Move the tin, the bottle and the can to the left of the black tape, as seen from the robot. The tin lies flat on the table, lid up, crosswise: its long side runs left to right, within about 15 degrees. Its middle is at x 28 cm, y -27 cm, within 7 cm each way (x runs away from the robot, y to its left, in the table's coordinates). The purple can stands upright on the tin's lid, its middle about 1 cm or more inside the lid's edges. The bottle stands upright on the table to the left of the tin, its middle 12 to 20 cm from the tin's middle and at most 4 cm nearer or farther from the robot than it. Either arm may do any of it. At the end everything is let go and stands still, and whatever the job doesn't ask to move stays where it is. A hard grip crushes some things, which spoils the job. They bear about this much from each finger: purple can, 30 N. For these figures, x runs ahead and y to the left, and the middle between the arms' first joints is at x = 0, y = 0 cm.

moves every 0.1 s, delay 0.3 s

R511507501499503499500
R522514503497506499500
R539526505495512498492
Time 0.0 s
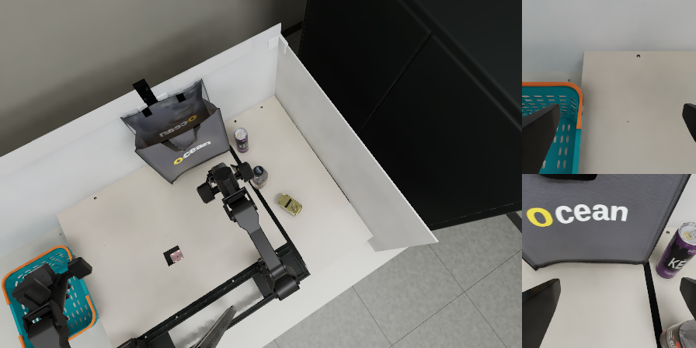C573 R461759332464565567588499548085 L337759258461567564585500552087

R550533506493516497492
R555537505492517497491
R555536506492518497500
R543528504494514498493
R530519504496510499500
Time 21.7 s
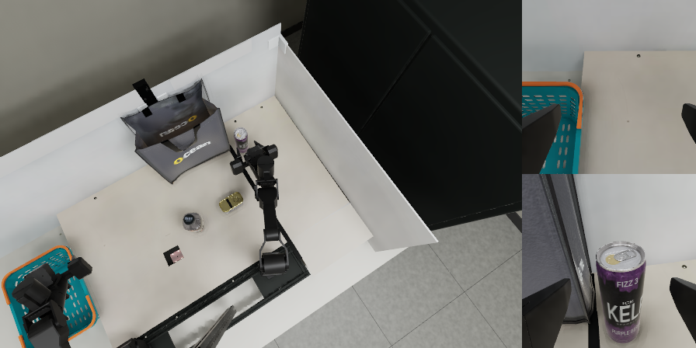C573 R482783366459530586591506541070 L337759258461567563585500552086

hold
hold
hold
hold
R496507506
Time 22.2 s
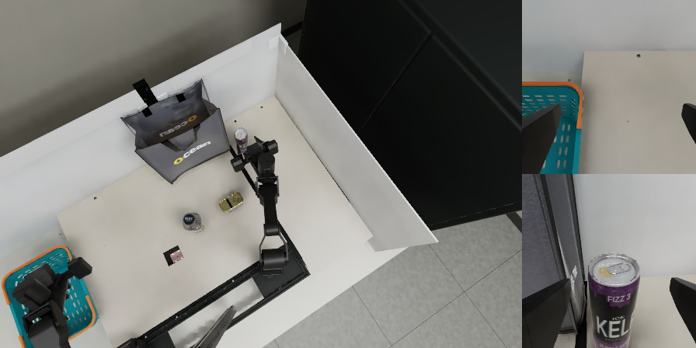C573 R482782370458527587590499544070 L337759258461567563585500552086

R491515512
R488519517
R488520519
R489521519
R490521519
R493516515501500501495
R494512511501500501495
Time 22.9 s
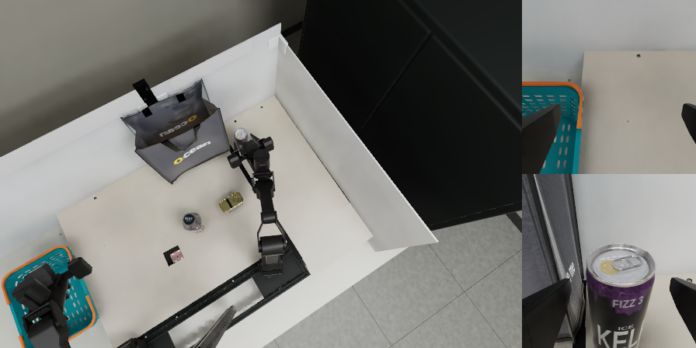C573 R478790377458527587590499544070 L337759258461567563585500552086

R496506506500500500495
R499502503500500500494
R500500500500500500494
R500500500500500500494
R501500500500500500494
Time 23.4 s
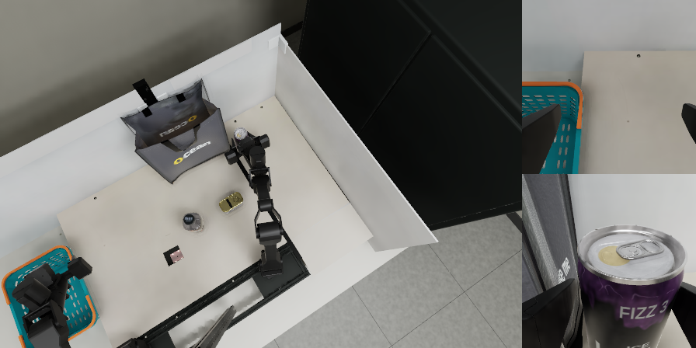C573 R475797383458526587590499544063 L337759258461567563585500552086

R500500500500500500495
R501491494500500500495
R502481489500500500507
R501472474
R497467460
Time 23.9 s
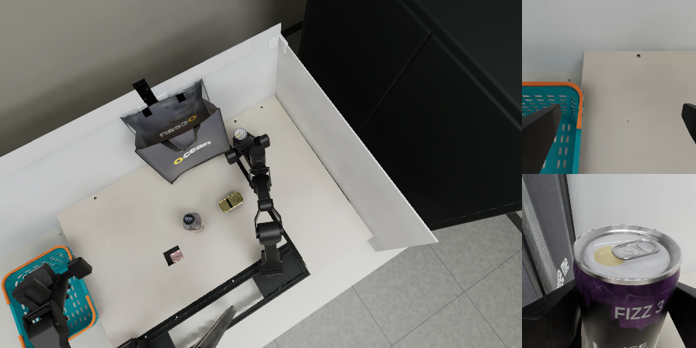C573 R475797383458526587590499544055 L337759258461567563585500552086

R493473449
R490478444499499500500
R488484441
R486486440500498500500
R485490439500496500500
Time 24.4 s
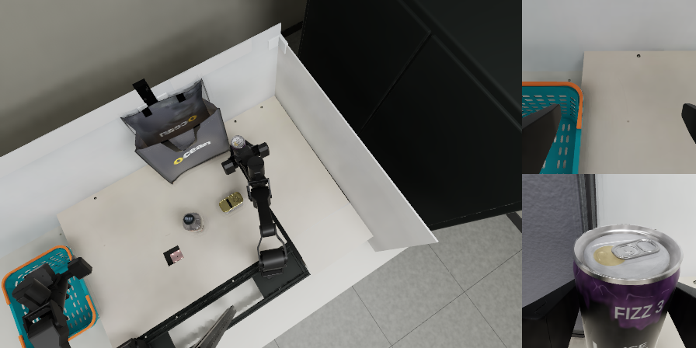C573 R473783365458526587590499544055 L337759258461567563585500552086

R485490439499495500500
R485494438499494500500
R484497438500493500500
R488508450500493501500
R490518461500494500500
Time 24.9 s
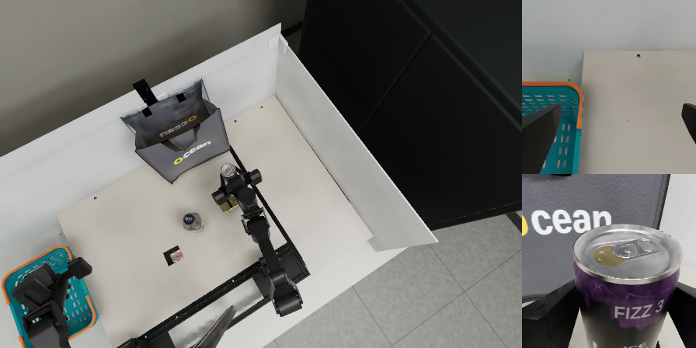C573 R465776335452527584587499550055 L337759258461567563585500552086

R495521480500497500500
R498519493
R501510501
R500503500
hold
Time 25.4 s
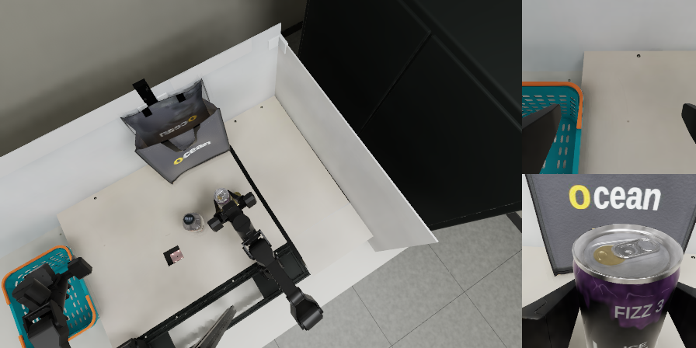C573 R460781315445527579582498557055 L337759258461567563585500552086

hold
R499501500
R499503500
R499505500
R500504500
R500503500
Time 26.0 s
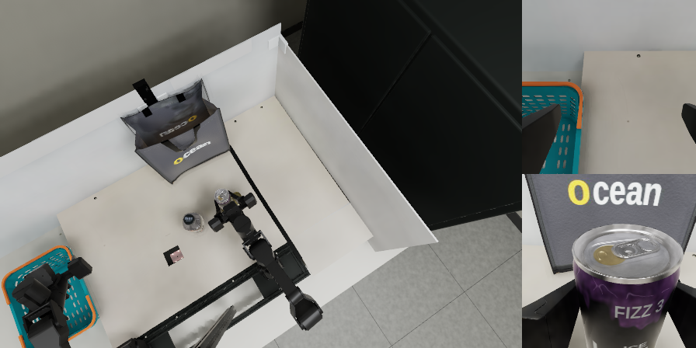C573 R460783315445526579582499557055 L337759258461567563585500552086

R500503500
R499505500
R500500500
R500500500
hold
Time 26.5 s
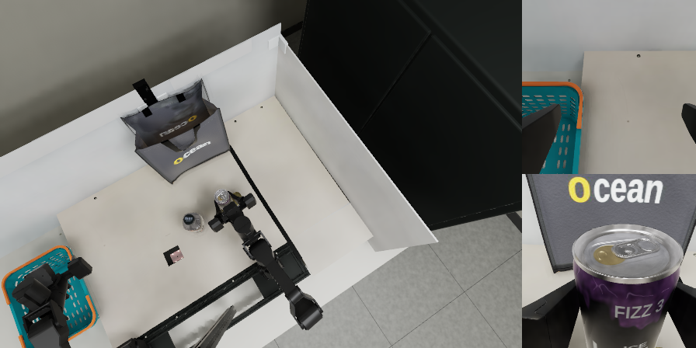C573 R460784315445526579582499557055 L337759258461567563585500552086

R500502500
hold
hold
hold
hold
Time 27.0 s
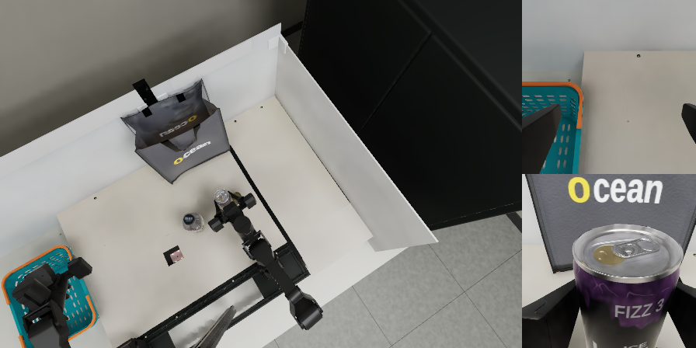C573 R460784316445526579582499557055 L337759258461567563585500552086

R500501500500500500516
R499501499499500500516
R500500500499500500510
hold
hold
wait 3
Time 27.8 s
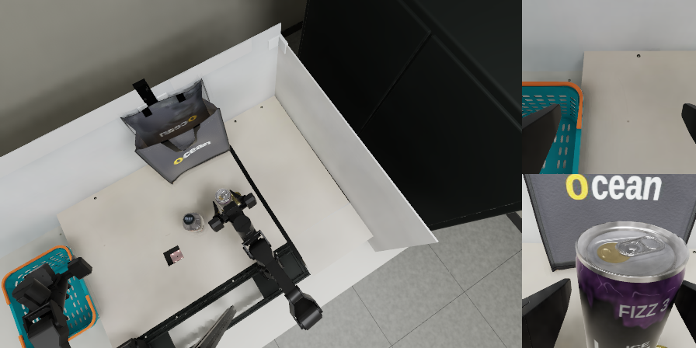C573 R460785316445527579582499557070 L337759258461567563585500552086

hold
R503488495
R507476490
R510466486496500497500
R511463485492500494500
R512463485485500488500
R511465485479500484500
R509473488481500486500
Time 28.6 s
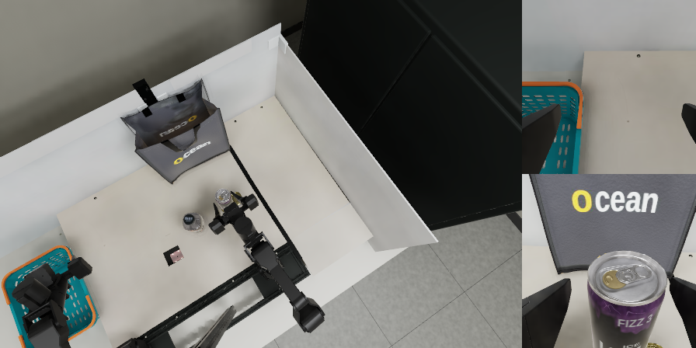C573 R462775312446531578582499558070 L337759258461567563585500552086

R506482491485500490500
R503492496493500495500
R501496499
hold
hold
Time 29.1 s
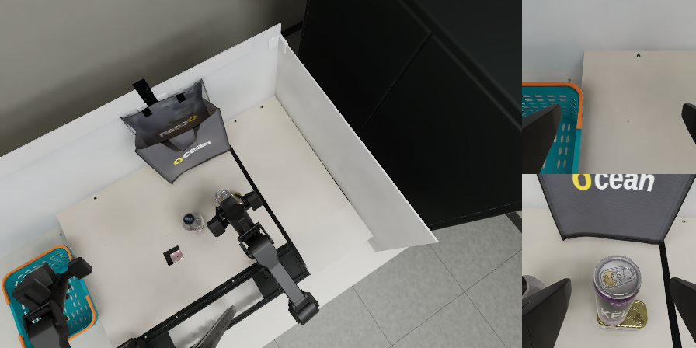C573 R467761306455561565582498558070 L337759258461567563585500552086

hold
hold
hold
hold
hold
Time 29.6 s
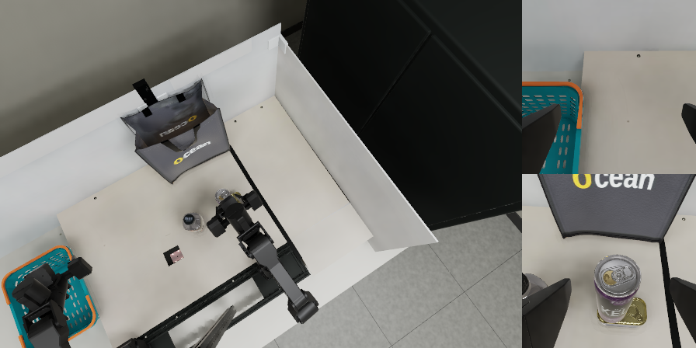C573 R467761306455562565582498558070 L337759258461567563585500552086

hold
hold
hold
hold
hold
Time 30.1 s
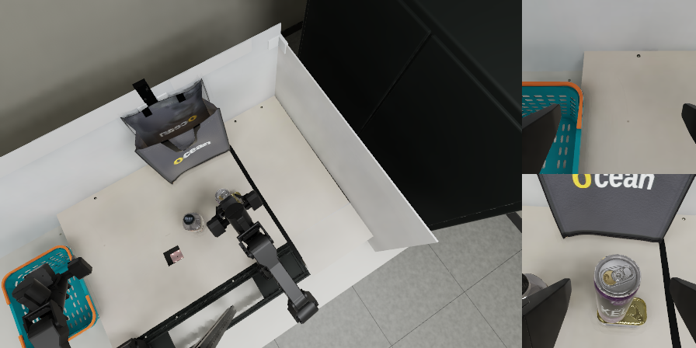C573 R467761306456562565582498558070 L337759258461567563585500552086

hold
hold
hold
hold
hold
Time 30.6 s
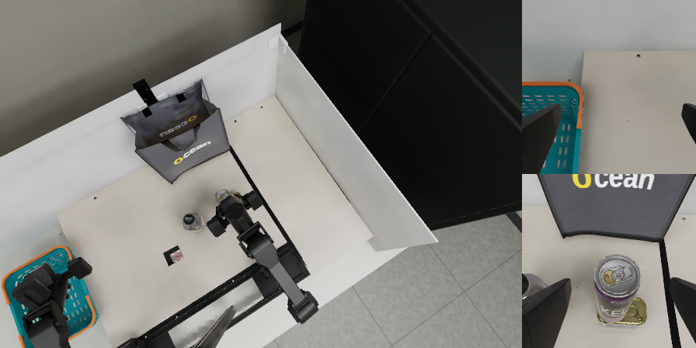C573 R467761306456562565582498558070 L337759258461567563585500552086

done
